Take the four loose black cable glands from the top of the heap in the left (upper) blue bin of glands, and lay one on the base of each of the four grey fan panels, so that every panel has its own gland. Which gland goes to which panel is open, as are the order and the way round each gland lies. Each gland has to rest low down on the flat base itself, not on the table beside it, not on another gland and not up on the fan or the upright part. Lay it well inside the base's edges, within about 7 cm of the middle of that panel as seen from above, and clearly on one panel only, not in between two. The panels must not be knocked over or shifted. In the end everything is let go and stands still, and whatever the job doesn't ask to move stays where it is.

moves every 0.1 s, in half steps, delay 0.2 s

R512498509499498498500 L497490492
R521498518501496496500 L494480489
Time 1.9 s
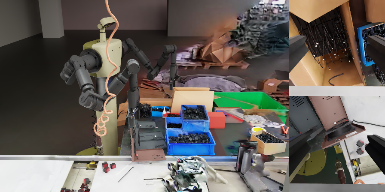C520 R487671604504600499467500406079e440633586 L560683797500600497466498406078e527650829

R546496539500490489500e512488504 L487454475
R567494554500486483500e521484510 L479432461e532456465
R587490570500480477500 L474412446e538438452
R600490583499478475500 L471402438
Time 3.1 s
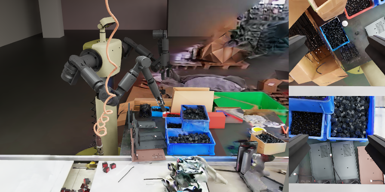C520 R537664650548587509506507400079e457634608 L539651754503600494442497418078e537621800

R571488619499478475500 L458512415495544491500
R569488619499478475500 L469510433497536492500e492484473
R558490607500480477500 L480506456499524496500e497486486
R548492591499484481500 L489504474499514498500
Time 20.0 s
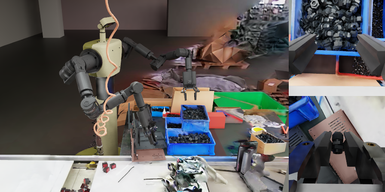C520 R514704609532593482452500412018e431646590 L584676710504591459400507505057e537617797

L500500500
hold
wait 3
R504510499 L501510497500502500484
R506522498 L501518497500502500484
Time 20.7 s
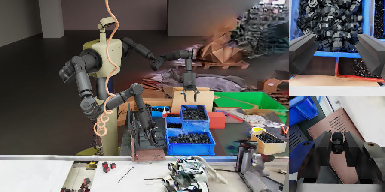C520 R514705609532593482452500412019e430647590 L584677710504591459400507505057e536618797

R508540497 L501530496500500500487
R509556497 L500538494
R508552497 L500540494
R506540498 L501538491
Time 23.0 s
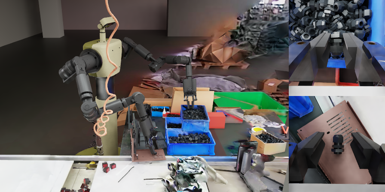C520 R516714609532593483453500412041e429648592 L584684708504591459400507506018e535620794

R502408512501454504512 L452462475
R507410512502442506523 L420492461495502504490
R510410516500436506516 L393510447492504503490
R511420513502444506520 L381524443492504503490
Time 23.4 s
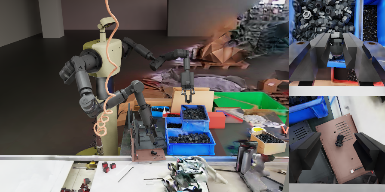C520 R516695612533594494483499401055e432639586 L575674702503590457400506506018e534621794

R509432512501452504512 L381528441493504505490e476550494
R505456509501468502511 L383534443493504505490e476542492
R504472505501482502507 L383536443494504502490
R501488502501492502500 L386546444494504502490
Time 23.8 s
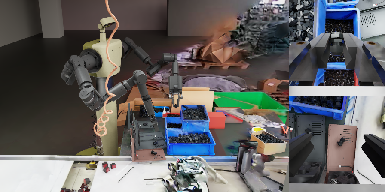C520 R518681614531595505518500402074e436630583 L550680690499588452400504508018e528633792

R500496500 L385550442493504505490
L389558447493504505490
L391560446492504503490
L418566456
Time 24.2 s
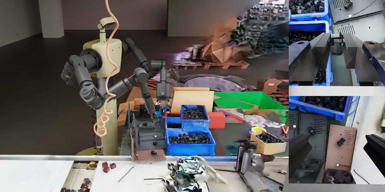C520 R518680614529595506522500402076e438628583 L526690678496586448401502510018e519643788

L440570464497502503490
L468556478
L488540490
L498520494e482512496
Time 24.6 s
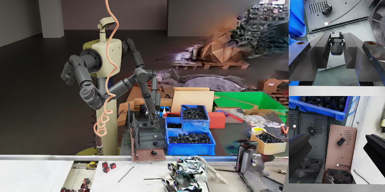C520 R518680614529595507522500402076e438628583 L513704671494584447401500511018e511650785

L501504497e486508497
hold
hold
hold
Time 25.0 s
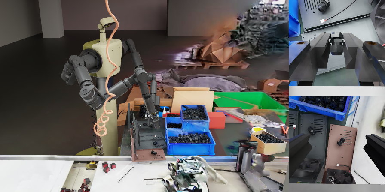C520 R518680614529595507522500402076e438628583 L513706670494584446401500511018e508652784

hold
L499510498
L501520496
L502538493
L500552489
L499548492
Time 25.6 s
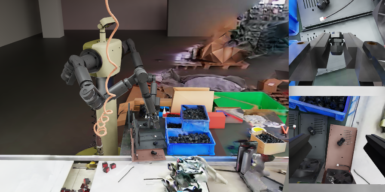C520 R518680614529595507522500402076e438628583 L513709669494584446401500511018e507653784

L499536492e476512494
L500526494e478510493
L498522494
L499512498
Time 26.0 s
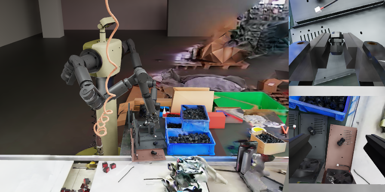C520 R518680614529595507522500402076e438628583 L513718668494584446401500512018e504654783

hold
hold
hold
L500500500500500500521
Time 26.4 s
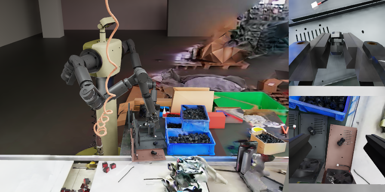C520 R518680614529595507522500402076e438628583 L513720667494584446401500511018e503655782

L500500500500500500521
L499500498499500498519
L500500500500500500507
hold
hold
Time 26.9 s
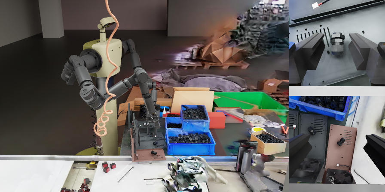C520 R518680614529595507522500402076e438628583 L513720667494584446401501511036e503655783

hold
L501488502
L501474504
L500448513
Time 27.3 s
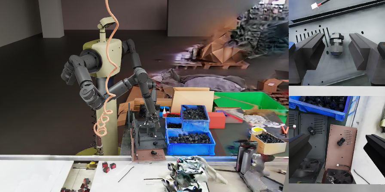C520 R518680614529595507522500402076e438628583 L513719667494584446401500512036e503655783

L501426521502498499500
L499414537506490498512
L494410549508482499512
L492408565513476500525
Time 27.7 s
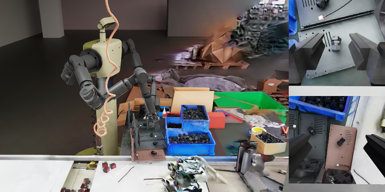C520 R518680614529595507522500402076e438628583 L512705671496585447400500508039e505654783

L487406575515470501519
L488418566513474500523
L490432555512480498514
L494454536508486499512e519470487
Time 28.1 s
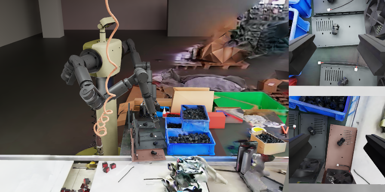C520 R518680614529595507522500402076e438628583 L510686686505590456401499488065e507651781

L495470521504492501507e522474496
L500486511
L501496504
hold
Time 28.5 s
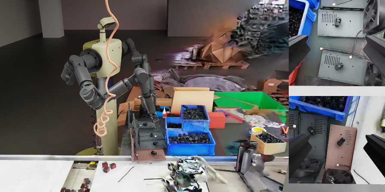C520 R518680614529595507522500402076e438628583 L509680691508591460402500480075e508647778

hold
hold
hold
hold
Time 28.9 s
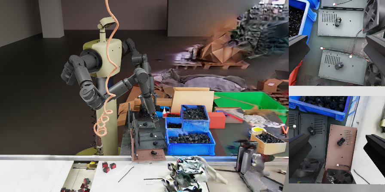C520 R518680614529595507522500402076e438628583 L509679691508591460402500480075e509647778

hold
hold
hold
hold
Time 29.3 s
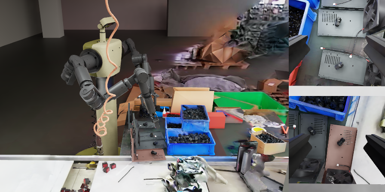C520 R518680614529595507522500402076e438628583 L509679691508591460402500480075e509647778

hold
hold
hold
hold
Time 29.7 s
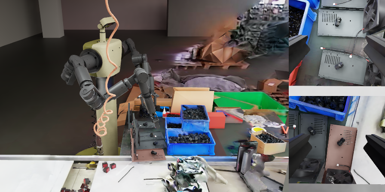C520 R518680614529595507522500402076e438628583 L509679691508591460402500480075e509647778

done
